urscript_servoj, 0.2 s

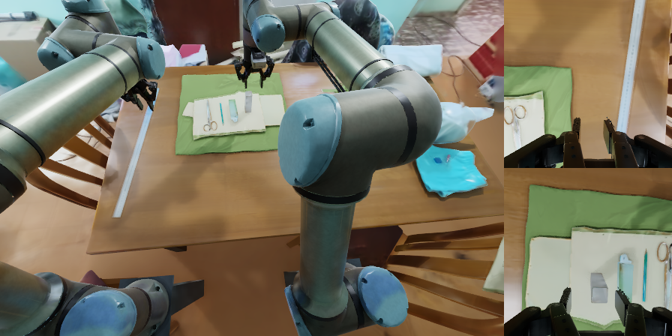R joints 98 -53 63 -100 -91 3, 713 -76 182, 0 0 -100, -9 100 0, 55. L joints 78 -74 91 -108 -90 -12, 607 304 200, 0 0 -100, -1 100 0, 31. Camera 73 0 757, 44 -7 -90, -8 -100 3
servoj([1.7043, -0.9305, 1.1008, -1.7451, -1.5828, 0.0564]) # right
rq_move(95) # right
servoj([1.3532, -1.2929, 1.5885, -1.8806, -1.5790, -0.2170]) # left
rq_move(166) # left

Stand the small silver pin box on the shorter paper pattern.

servoj([1.6884, -0.9884, 1.1102, -1.6969, -1.5828, 0.0405]) # right
rq_move(77) # right
